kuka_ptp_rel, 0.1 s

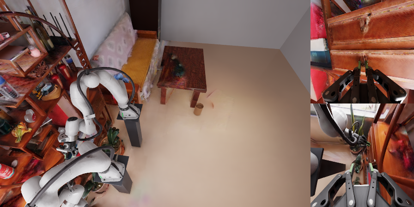R joints 25 28 33 -133 -16 192 -24, 293 286 270, 11 62 -78, 99 0 14, 54. L joints 62 57 -2 -133 -105 103 14, 393 494 49, 93 -29 -23, 30 95 2, 17. Camera -463 607 1499, 9 -62 -78, -99 -15 0

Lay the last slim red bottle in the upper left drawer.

R: GRIP(53.6)
L: PTP_REL {A1 -0.26, A2 0.03, A3 -0.32, A4 0.30, A5 -0.41, A6 0.29, A7 -0.19}
L: GRIP(0.1)
